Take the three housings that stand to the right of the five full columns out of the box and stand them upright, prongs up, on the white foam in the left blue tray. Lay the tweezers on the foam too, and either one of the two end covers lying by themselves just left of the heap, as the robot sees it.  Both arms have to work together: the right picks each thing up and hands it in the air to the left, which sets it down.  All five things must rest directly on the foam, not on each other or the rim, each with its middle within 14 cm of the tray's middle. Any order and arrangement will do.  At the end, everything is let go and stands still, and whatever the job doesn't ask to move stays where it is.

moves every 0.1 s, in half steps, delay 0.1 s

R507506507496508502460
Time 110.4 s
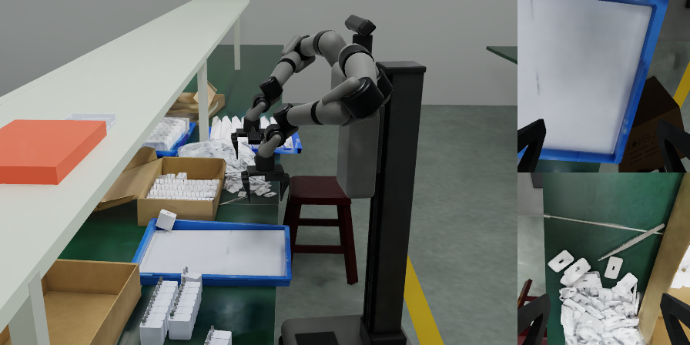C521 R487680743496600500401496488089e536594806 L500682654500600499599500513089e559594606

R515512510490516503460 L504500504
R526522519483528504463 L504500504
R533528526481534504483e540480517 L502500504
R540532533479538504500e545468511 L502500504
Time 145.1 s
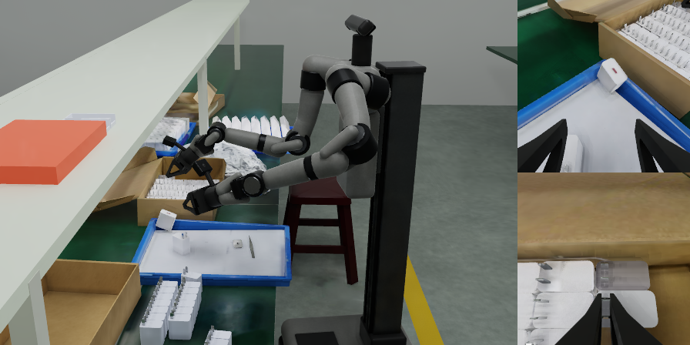C521 R411700760427568505506500600006e528665751 L447683654432544559565500576054e557624606

R494400501 L510478604502504502500
R504384486502490504494 L512474608502506504500
R520384470502480502494 L510474606502504504500
R546428433502464500494 L510476606
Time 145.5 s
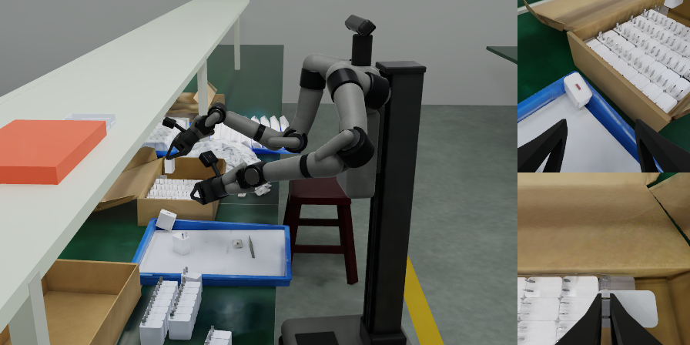C521 R413679758426567500500500600006e527664754 L450682673433545559566500575054e554628608

R563464409500454500494 L512476608
R580500401500450498494 L512474606504504504500
R583512409502454496494 L512474604504504504500
R582510405502452496494 L510474590
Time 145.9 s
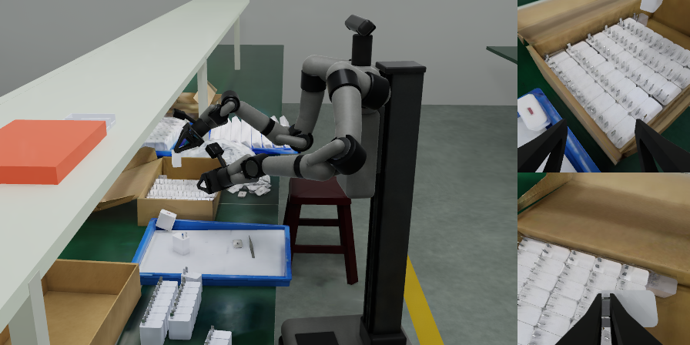C521 R427674737429566475467500594006e532666764 L453682691433545560567499575054e550634613

R578502402502452498494 L509474582
R573500410502454500494 L505476563502504504500
R571502410500456500494e506478553 L504476551
R556500430500464500494e499476544 L501480528e497518512
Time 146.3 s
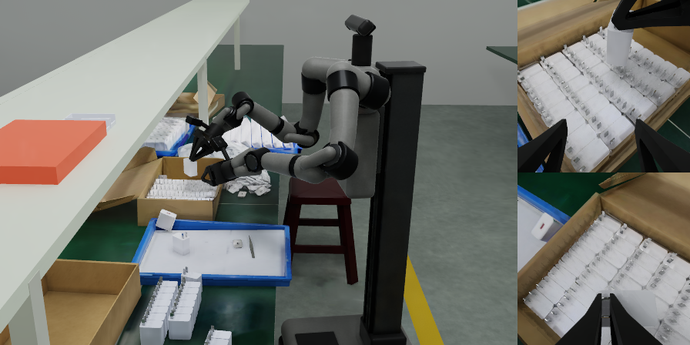C521 R442675716444567452436502577006e536665773 L455681703434544561567499574054e547639617

R540494450504474502494 L500482516e503516506
R515488476504486504494 L501484510
R504490486500494504494 L503486508
R496494500 L501484508
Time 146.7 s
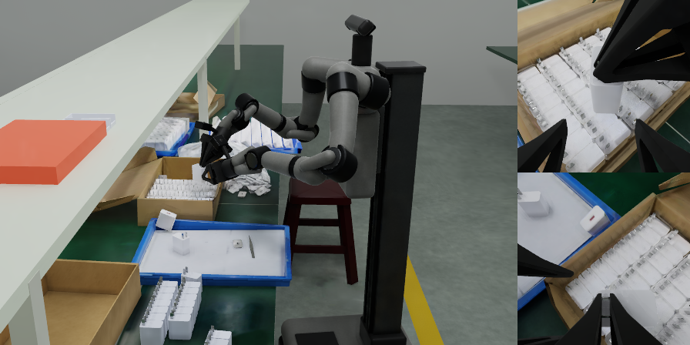C521 R448674710450568446428501569006e536662778 L455681704434544560567500574054e547641618

R496494500 L499484508
R496496500 L498488504
R498496500 L498490504
L500494502
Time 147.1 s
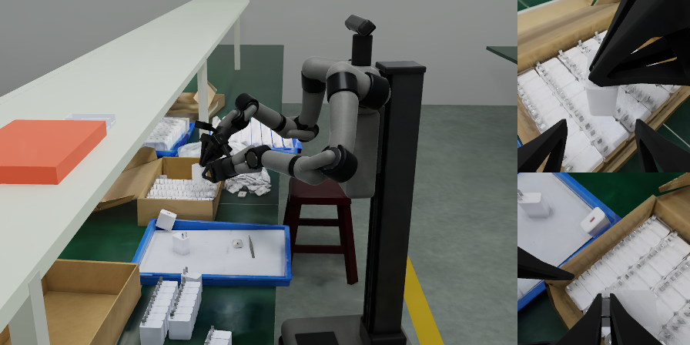C521 R448674710449567446428501569006e536662778 L455679705434543561568500574054e547641618

hold
hold
hold
L486506513
L473512523
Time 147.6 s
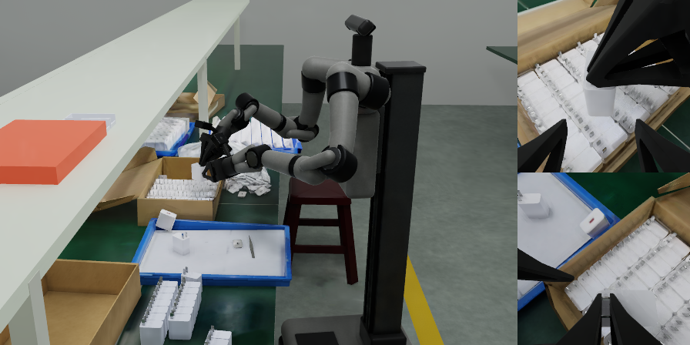C521 R448674709449567446427500569006e536662778 L454679706434543561568500573054e546642620

L466516530
L467516528
L473512523
Re492488513 L480510518e491524527
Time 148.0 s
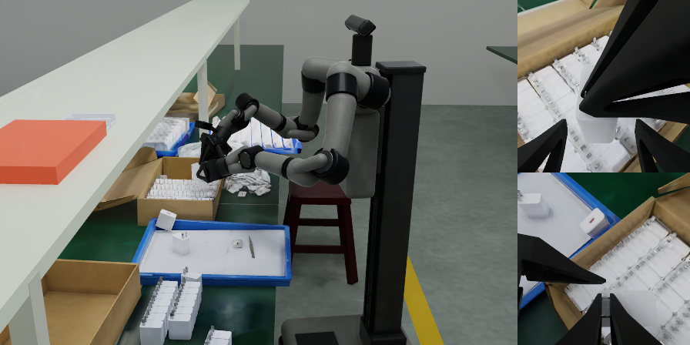C521 R448674709449567446427500569006e536662778 L449682712434543562568500573054e542645625

Re493488511 L487506509500500500460e498520518
R496502504 L498508504500498498460
R500504498 L502512500500500498460
L502508500500500498473
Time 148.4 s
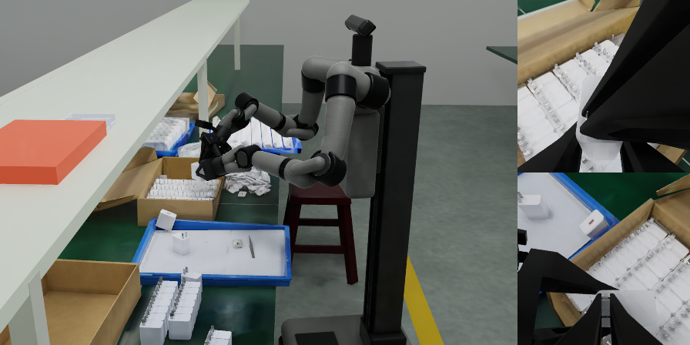C521 R448673710449567446427500569006e536661779 L446681713433542561568501574028e541647627

L502508500500500498473
L502508500500500498473
R500500502502502500517 L502506500
R500500502502502500517 L502504500
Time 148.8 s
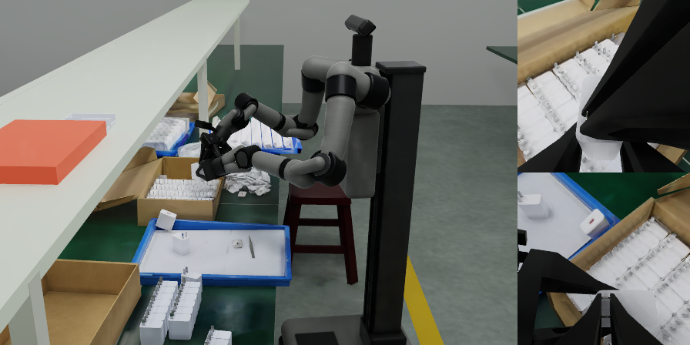C521 R447674710449567446428500569008e536661779 L446682713433543561568500574028e541647627

R500498498500500500514 L502504500
R502500496
R502502498
hold
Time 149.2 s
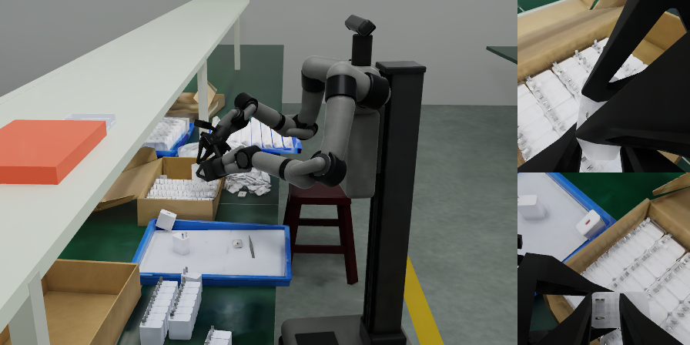C521 R447673710448567447428499570022e536660780 L447682713433543561568500574028e542647627

hold
R508482517
R514466536500502500500
R480474572500522502500 L501500472
R449500597500540500500 L502502444
R429520609500552498505e501516478 L503502402
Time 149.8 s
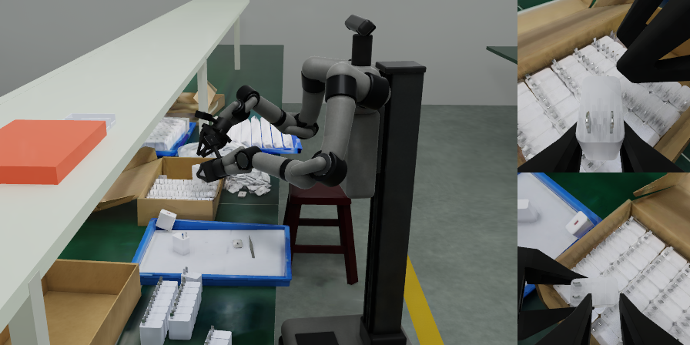C521 R443669722441567454438499578022e536661780 L447683708434543561568500573028e544645624

R422522604498552498505e489510473 L505500384
R416522603498552500500 L507504370498498500490e553462440
R410510602499552506500 L509506366e555460446
R410522598500552504500 L515508369500498500490
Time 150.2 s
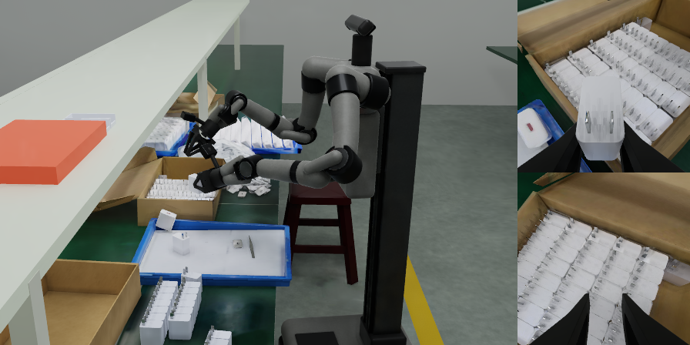C521 R427675744430568479471500596026e533663772 L447683683433543561567500574028e552638614

R412532597500552502500 L515510369
R422556567500542504500 L511530372498496498490
R429572540500530504500 L509554374
R454572519500516502500e477496451 L509590419
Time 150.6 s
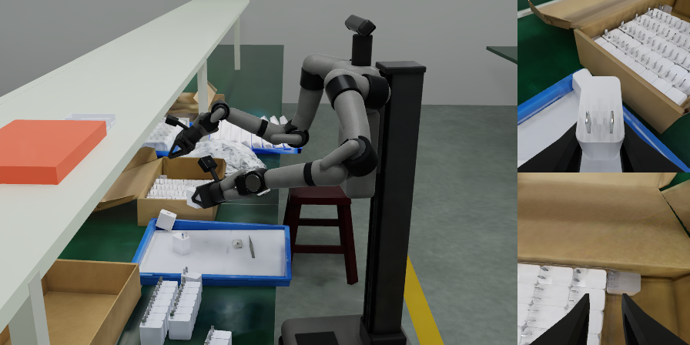C521 R411688759426568500500500600026e527663763 L449688658432543560566501575028e559634608

R469558506e486498462 L509612459
R480522498 L504598496
R492506501 L503574510
R495492505 L495542507
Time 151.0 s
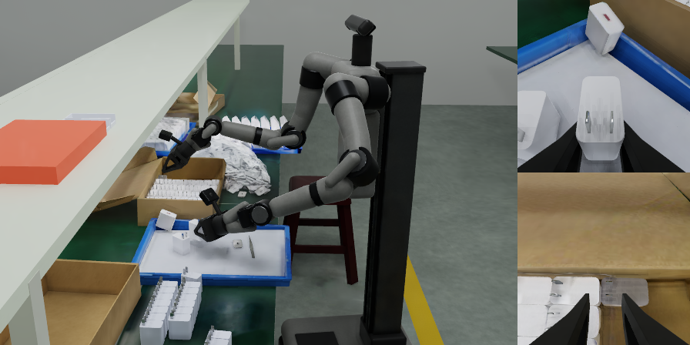C521 R408696759427568502503499600026e525662757 L451709652433545559566499575028e560642612

R495492505 L492522503
R495492505e500502484 L494514501
R495492505e500502482 L498514500
L502512498
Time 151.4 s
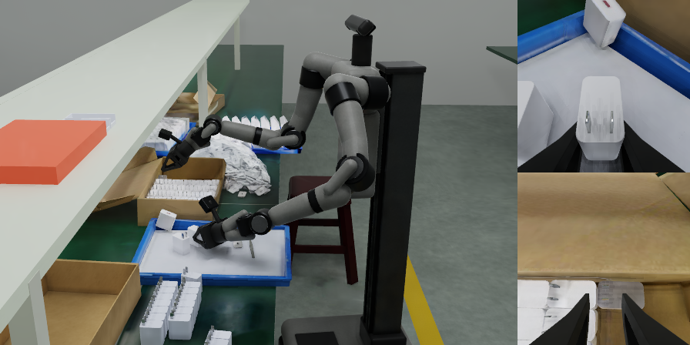C521 R407694760426567504503498600026e525662756 L449711653432543560566500575028e559646615

R502504500 L504512498
R502504502 L504510498
R502504502 L504510498
L504510496
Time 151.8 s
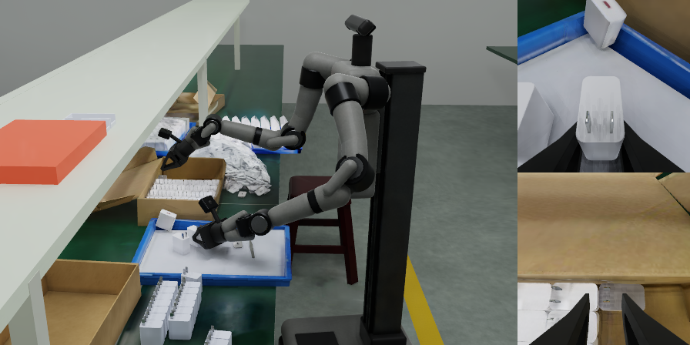C521 R407695760426567503503499600026e525662756 L449711653432542560566500575028e558646615

L504510496
L504510496
L504510498
L504510498
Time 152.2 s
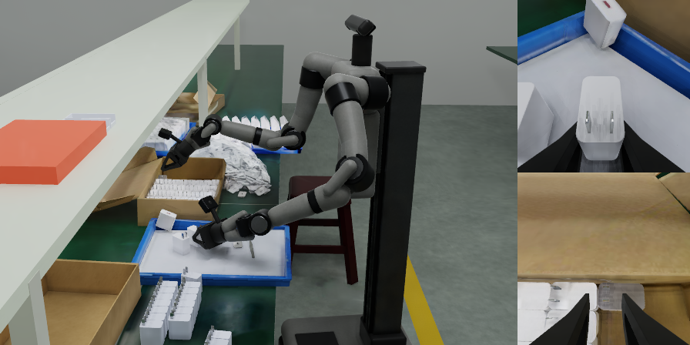C521 R407695760426567503503499600026e524662755 L449711653432542560566500575028e558646615

R490512501500502500500 L504506498
R480524502500506500500 L502504498
R478530499500506500500 L502502498500498498519
R476522499500506502500 L500502498500498500519
R484514502 L502492500500500500517
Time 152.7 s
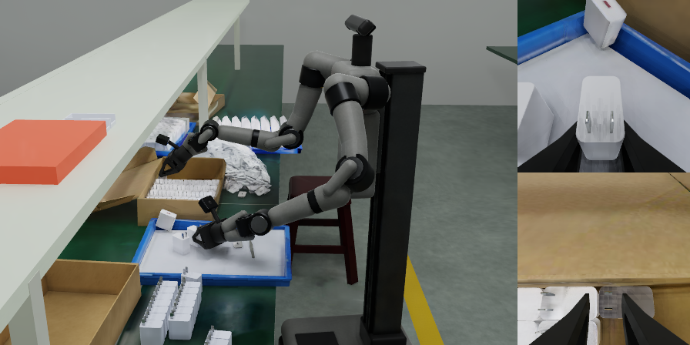C521 R404702760426567504506501600026e522661753 L450712653432543560566500575043e559645615

R492510503 L502476500
R496506504 L502454498
R498504504e498498486 L501442494
R500504502502500498474e498500484 L503428492
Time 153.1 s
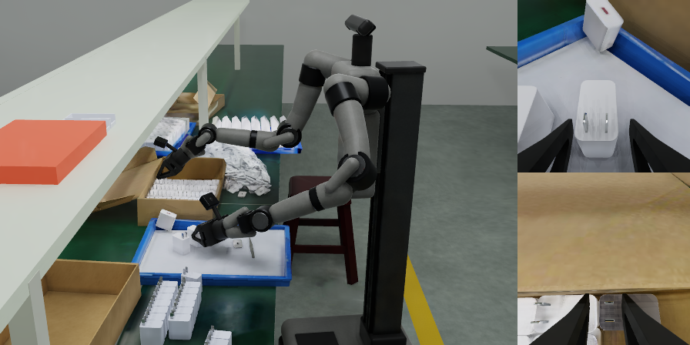C521 R403703760426567505507500600026e521659752 L451706652432543560566499575045e560641612

R500502502500500500473 L503414494
R501500510502502500487 L504404502
R501502508502502500493 L505404509
R513486512502502498493 L506420535498502500510
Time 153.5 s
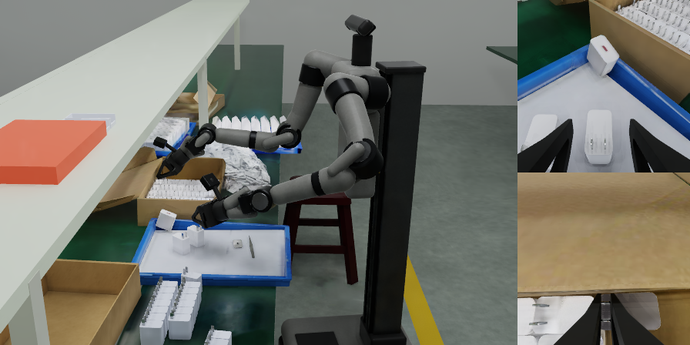C521 R403703759426567504507501600007e521660750 L452689653432543560566499575045e562632606

R524470515502500500493 L507434557498502500510
R526434515 L507456581502502500505
R527414509 L506474591
R528392485500488500493 L503484595
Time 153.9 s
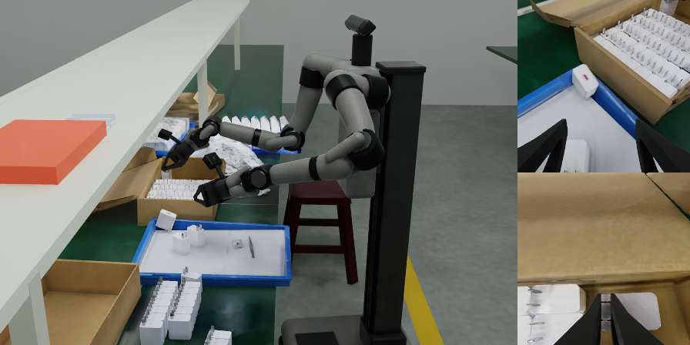C521 R408692763426567507508499600007e524662753 L453682665433544559566499576054e560629606

R534382468500478500493 L504482603502504504500
R554422436502464500493 L501478599502504504500
R569462407502454500493 L501480597
R583500391500448496493 L501480597
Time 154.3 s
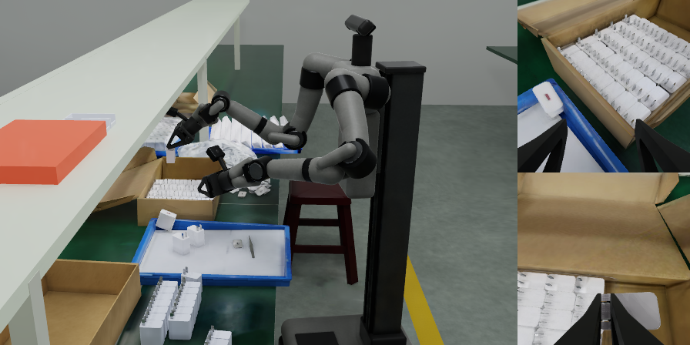C521 R417672750425565488485500599007e528664760 L454682684433545560566499575054e556636611

R586514399502450496493 L501478595502504504500
R582508397502452498493 L500480583
R581504393502450498493 L498478570
R578504396502452498493 L498484552
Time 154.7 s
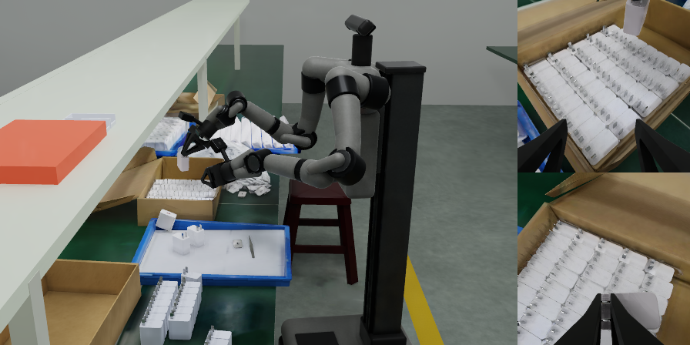C521 R434673728435566464451500587007e535665770 L455680700434544561568499574054e551642617

R576502402502454498493 L499488540
R560500418500462500493 L498492518
R546498437500470500493e494474538 L497494506
R522494468500484502493e491478527 L496494500e504508504
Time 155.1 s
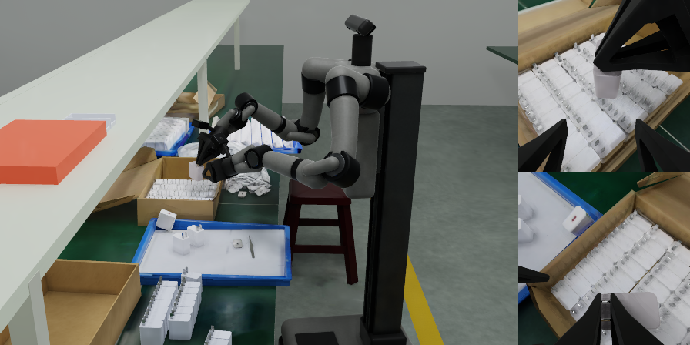C521 R447674711449568447429502571007e537663776 L455679705434543562568498573054e549645620

R503494492 L498496500e504508504
R496498502 L500492502
L502490504
L500492502
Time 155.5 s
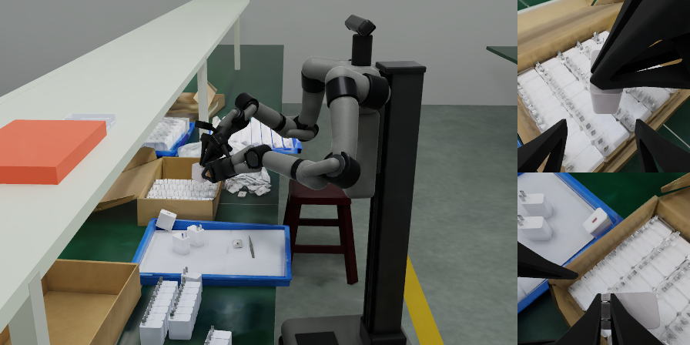C521 R448674709450567445427502568007e536661778 L455679705434543561568500574054e550646620

hold
hold
hold
hold
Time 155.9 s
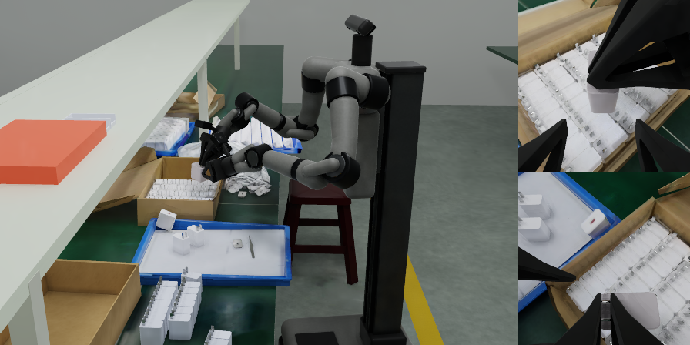C521 R448673709449567446427501569007e536661779 L455679705434543561568500574054e549646621

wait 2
L486508513502500504500
L475514525505500507500
L470522533507500505500
L474524535507502505500
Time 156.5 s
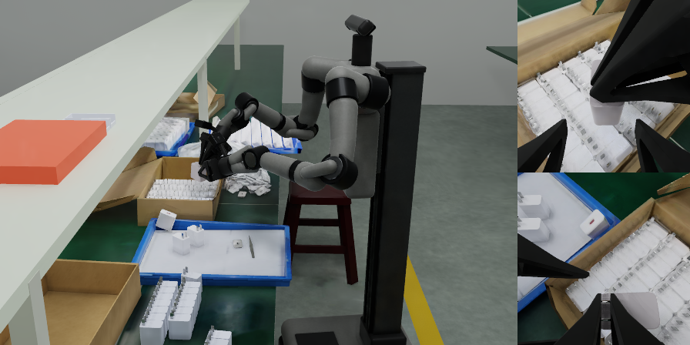C521 R448673709449567446428501569007e536661779 L450680708432539562567501574054e548649624

L480522530
Re494488513 L487520525
Re494488513 L494512513500500498460e498516518
L499508506500500498460e503512510
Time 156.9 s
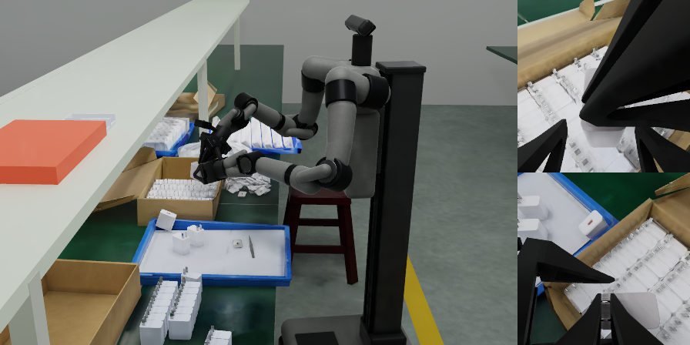C521 R447673710449567447428500569007e536660780 L447682713432536563568501573040e546652628

L502508502500500498460
R504500496 L500502502500500500473
R504500496 L500502500500500500473
L500502500500500500473
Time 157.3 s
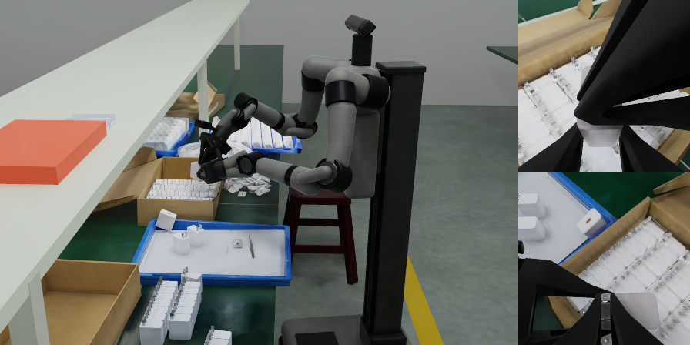C521 R447673710448567447428499569007e535660780 L447683713432537563568500573028e546653629

R502502498500500500516
R502502498500500500516
R502500498500500500513
hold
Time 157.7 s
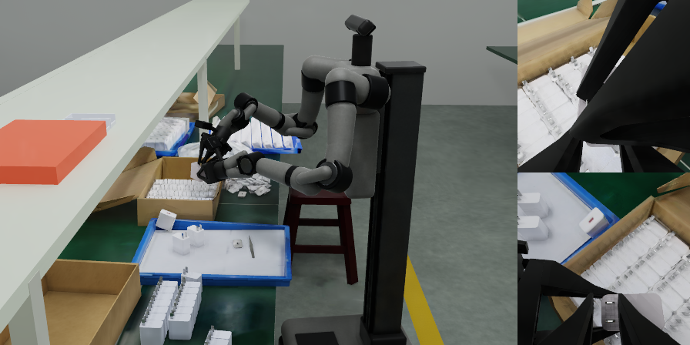C521 R448674710449567447428500569021e535660780 L447683713432537563568500573028e546653629

hold
hold
hold
R507486511
R514474518
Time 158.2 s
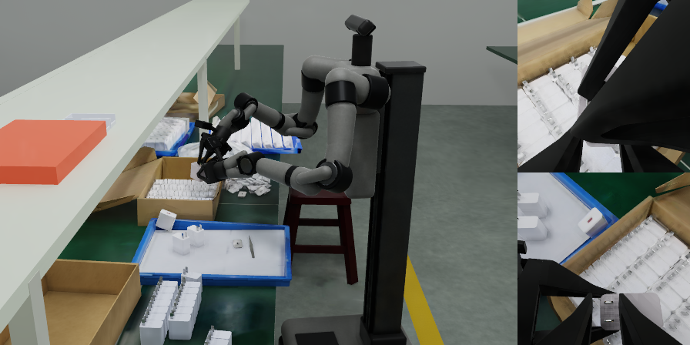C521 R448672709449567446428500569021e536659782 L447683713432537563568500573028e546653629

R519470544 L507502477
R521480565e524476555 L513502453
R519494577e530468568 L526506418498498496490
R515500580 L534510401497498494490
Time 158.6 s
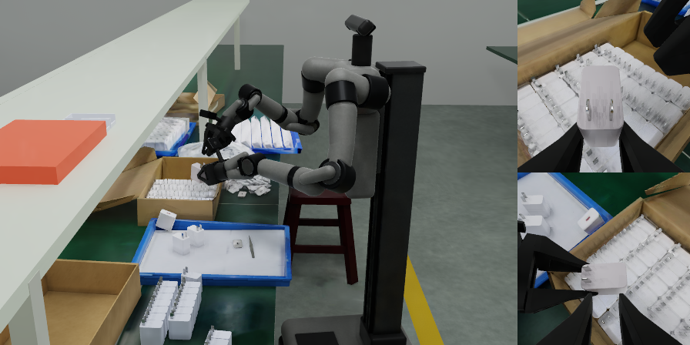C521 R451666721448567446428500569021e540657789 L449683705432537563568500574028e550650624

R511504580 L537510388493498493490
R516508572 L540512382493498493490
R513508560e537470547 L540512382493498493490
R511508544e528470539 L540518382493498491490
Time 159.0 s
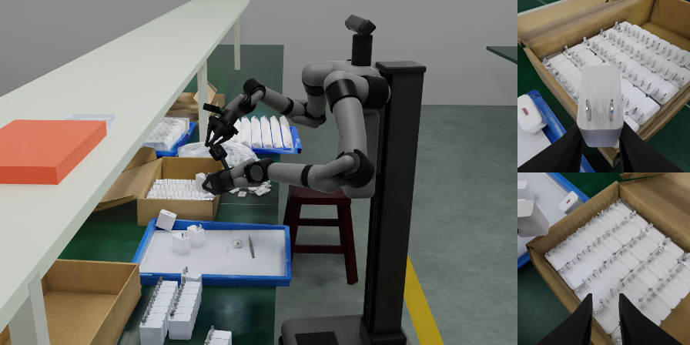C521 R453666736448566446428500569021e547652798 L456684682432542560566501575028e559640612

R505508525 L538540394493500491490
R501508512 L533564403493498491490
R502504500 L525594437495496489490
L516610464495496491490
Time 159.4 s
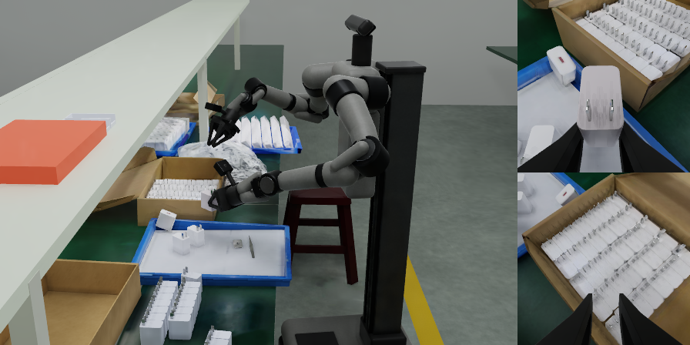C521 R453666739448567447428499570021e549649802 L462695663434549557566501576028e565634607

Re501484512 L507590495
Re498482514 L503568508
R499502506 L501544506
L502532504
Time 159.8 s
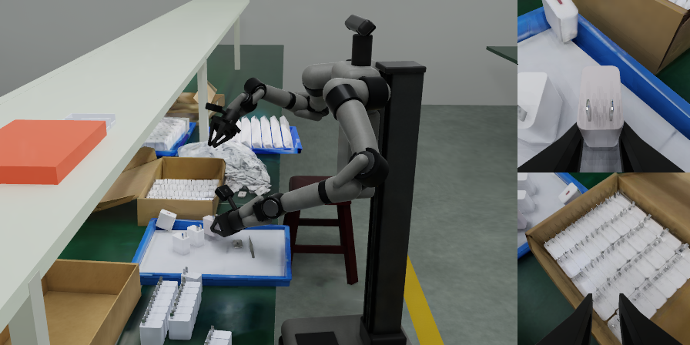C521 R454667739449567446427500569021e549647803 L462710662434550556565501576028e566641610

L502520502
L502518502
Re499484510 L502512502
Re499484510 L504506502
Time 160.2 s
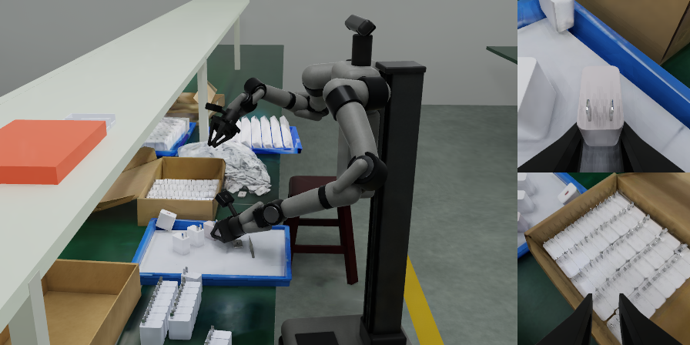C521 R453666739448567446428499569021e549647803 L462713662434550556565501576028e566644612

L504506500
L504506498
L504506500
L504506500
L502504498
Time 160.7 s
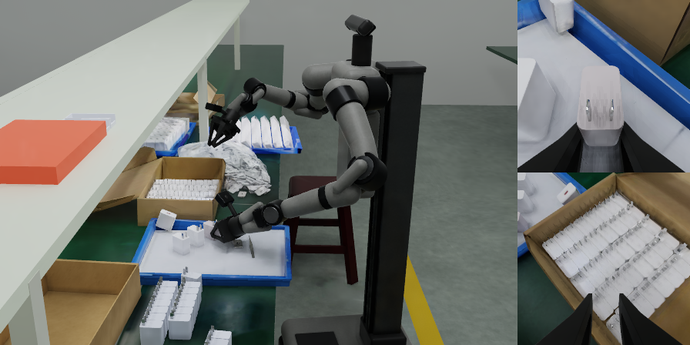C521 R454667739449567447428500569021e549646804 L462713663434549556565501576028e566644612

L502504498
L502502498
hold
L502502498500500498519
L502502500500500498519
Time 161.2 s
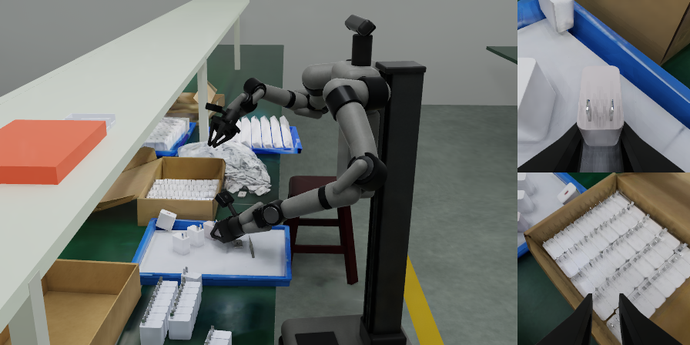C521 R454667739449567447428500569021e549645804 L462713663434549557565501576028e566644612

L500500500500500500517
hold
hold
hold
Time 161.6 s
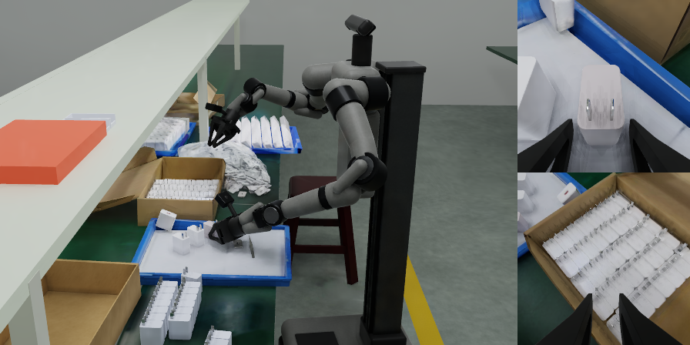C521 R454667739449567447428500569021e549645804 L462713662434550556565500576045e566643611

hold
L500480500
L502464498
L506434497
L503414492
L501404488
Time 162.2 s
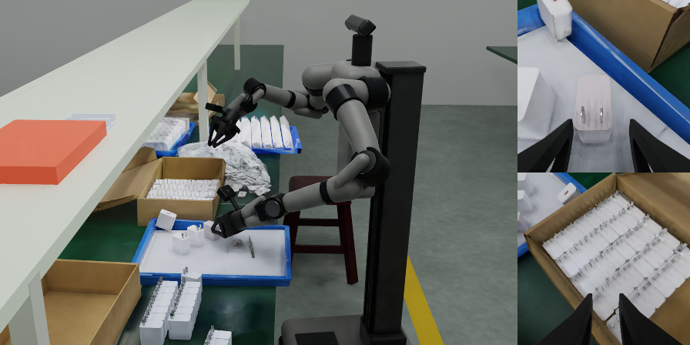C521 R454667739449567447428500569021e549645804 L464703663435550557566499575045e567636608

L502408486
L503428488
L499442490
L497466494
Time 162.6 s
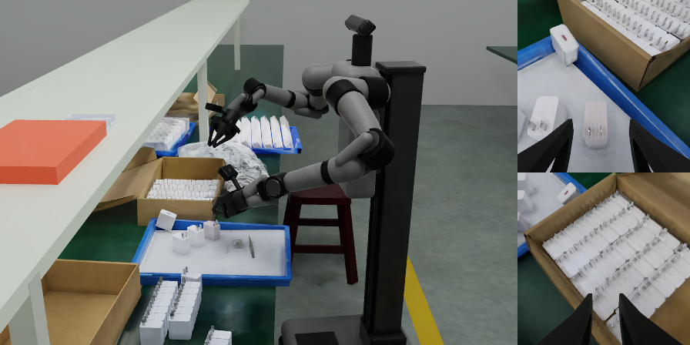C521 R454667739449567447428500569021e549645804 L466690661435550557566498575045e567625603

L494480497
L496490500
L496490502
L496490500
L496490502
L496492500
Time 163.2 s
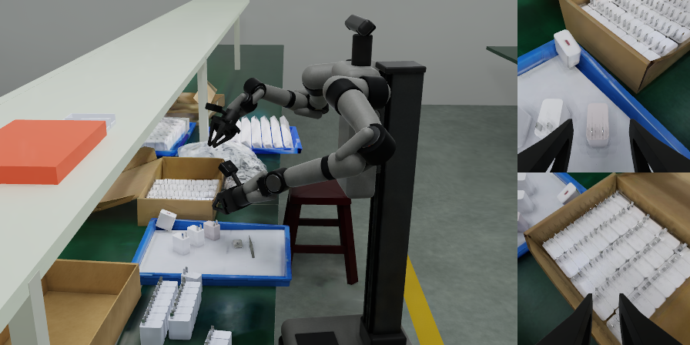C521 R454667739449567447428500569021e549645804 L466688661435550557566499575045e567623602

L496494500
hold
hold
hold
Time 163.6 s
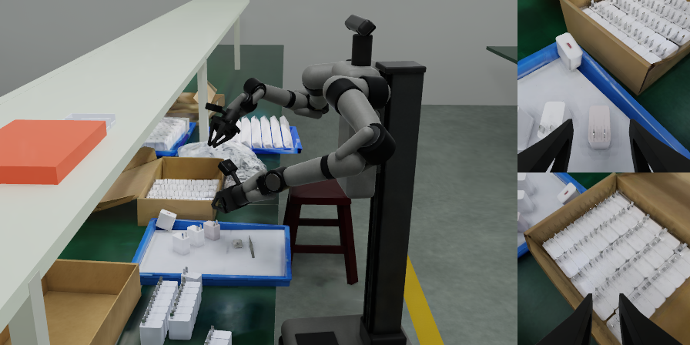C521 R454667739449567447428500569021e549645804 L465688661435550557566500575045e567623602

hold
hold
hold
hold
